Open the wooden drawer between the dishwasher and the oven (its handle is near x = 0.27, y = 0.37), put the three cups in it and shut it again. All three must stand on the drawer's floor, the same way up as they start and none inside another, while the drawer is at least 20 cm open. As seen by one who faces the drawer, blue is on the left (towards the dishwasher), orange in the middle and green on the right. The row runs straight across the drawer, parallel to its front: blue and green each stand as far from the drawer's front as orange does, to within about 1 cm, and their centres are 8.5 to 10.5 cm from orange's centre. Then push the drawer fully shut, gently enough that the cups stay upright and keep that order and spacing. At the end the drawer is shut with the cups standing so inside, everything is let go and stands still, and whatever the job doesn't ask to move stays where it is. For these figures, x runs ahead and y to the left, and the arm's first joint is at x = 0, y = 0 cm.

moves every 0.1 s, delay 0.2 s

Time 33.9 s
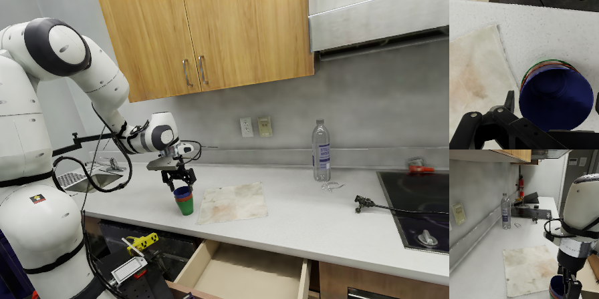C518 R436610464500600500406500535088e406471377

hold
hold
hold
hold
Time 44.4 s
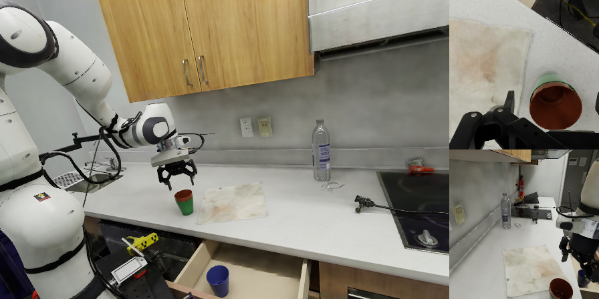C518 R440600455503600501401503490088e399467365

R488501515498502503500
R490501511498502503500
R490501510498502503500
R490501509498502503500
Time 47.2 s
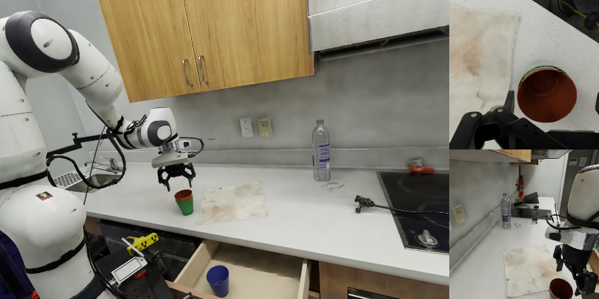C518 R435607461498600499400498492088e403470374

R505510507
R505510506501499497500
R505510506501499497500
R505511506501499497500
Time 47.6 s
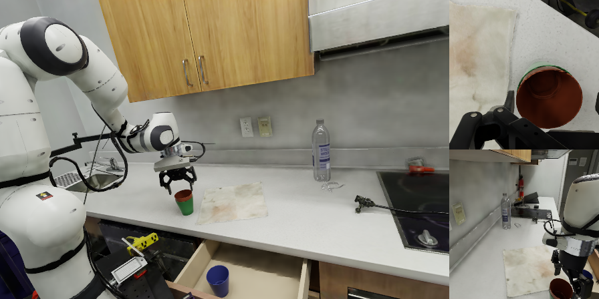C518 R435611462497600499400497492088e405471377

R505511506502499497500
R505508505502499497500
R504505504502499497500
R504502503501499497500
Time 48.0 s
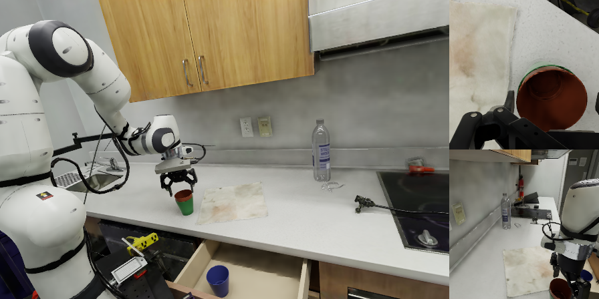C518 R435613463498600499400498492088e406472380

R504501503501499498500
R504501503
R504501502
R504501502
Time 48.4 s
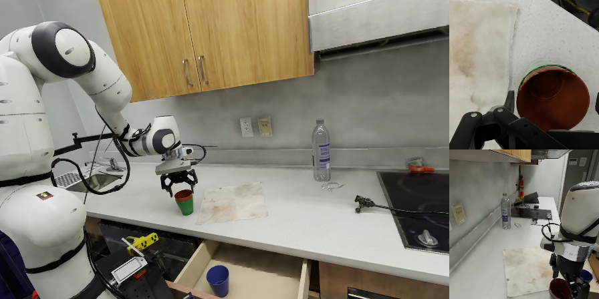C518 R436614464498600499400498493088e407472380

R504501502
R504501501
R503501501
R503501501
R503500501
R503500501
R503500501
R503500501
R503500501
R503500501
R503500501
R502501501
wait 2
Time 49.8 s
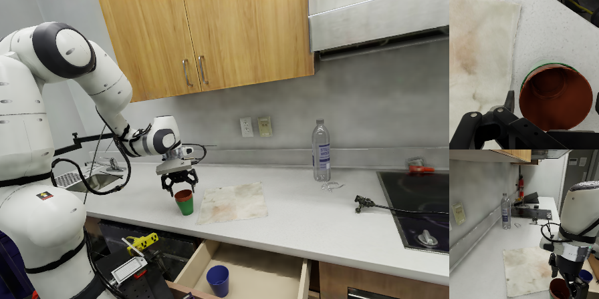C518 R436614464499600499400499491088e407473381

hold
hold
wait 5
R500500498500500499460
R500500498500500499460
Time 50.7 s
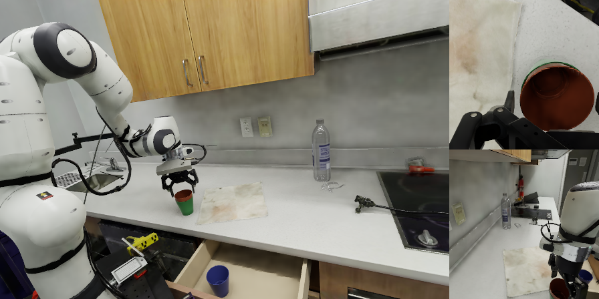C518 R436614465500600499400499492088e407473381

R500500498500500500460
R500499499500500500460
R500499499500500500460
R500499499500500500460
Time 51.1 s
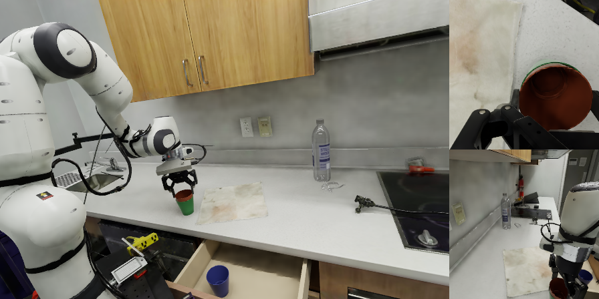C518 R437615464500600499400500492078e407473381

R500499499
R500499499
R500499499
R500499499
R500492499
R500485499
R500472498
R499460498
R498452497
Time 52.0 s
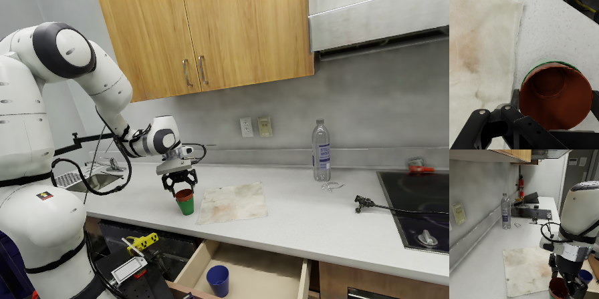C518 R437613465501600500400501492078e406472380

R496448498
R498455493
R500463488
R509478475500499503490
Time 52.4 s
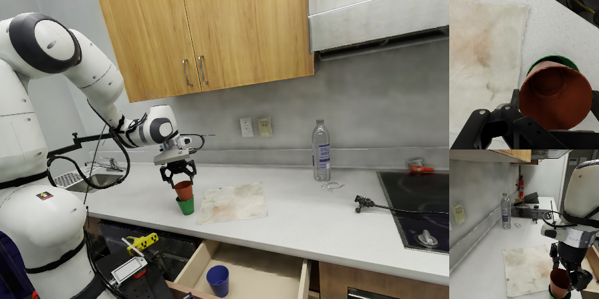C518 R438602464503600500400503492078e403470373

R518489462500499503490
R529500444500499503490
R536507433500499503490
R540509427501499503490
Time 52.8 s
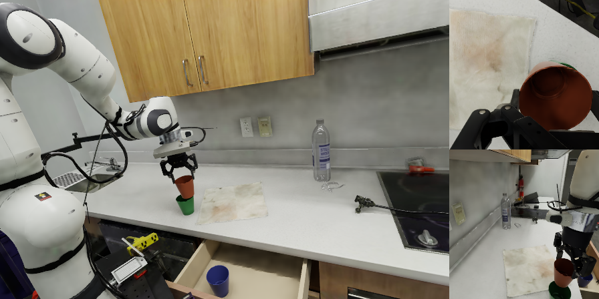C518 R443596458503600500400503493078e400468366

R541511426502499503490
R541511427502499502490
R541511428
R542512430502499501490
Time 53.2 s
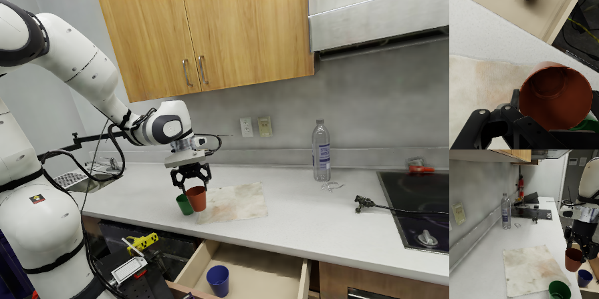C518 R458600436501600498400501495078e400466360

R543513430
R544519431502499500490
R544524433
R541536439
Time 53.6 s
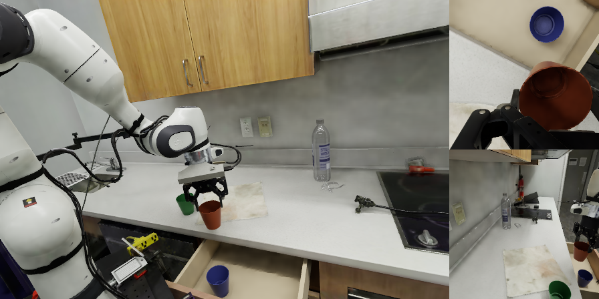C518 R472605413500600499400499497078e402466355

R538547446
R531559459
R525568470
R518577483
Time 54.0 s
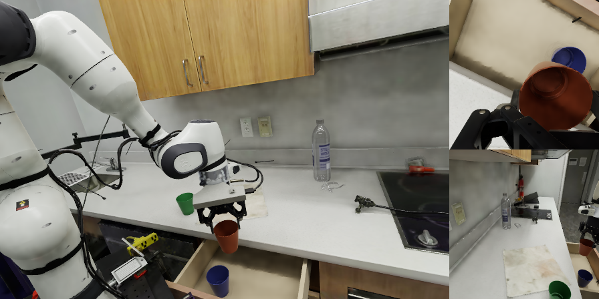C518 R483612395501600500400501497078e407467356

R515584492
R512579499
R510574503
R510559504
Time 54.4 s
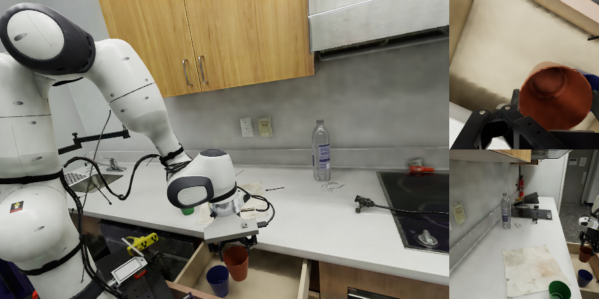C518 R487635386501600500400501497078e426475368

R510547505
R510534505
R509525505
R508518505
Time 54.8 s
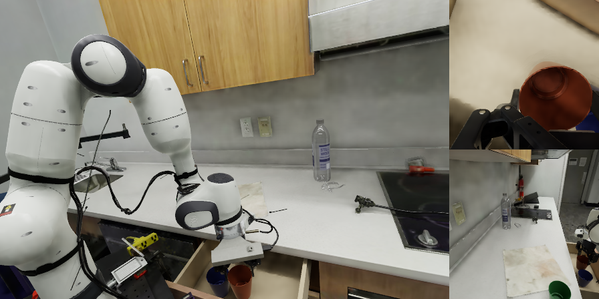C518 R487652385500600499400500496078e441486375

R506514505
R506509504
R505506504
R505504504
